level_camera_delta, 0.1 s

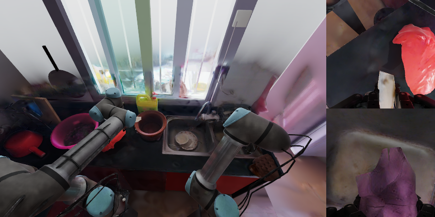R 618 1017 606, 0 100 0, 21 0 -98, 80. L -274 745 529, -3 100 -4, -79 0 61, 25. Camera 1113, 1 72 70, 100 -1 0

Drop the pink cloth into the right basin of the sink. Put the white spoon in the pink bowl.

R500500500500500500461 L399500500500500500475
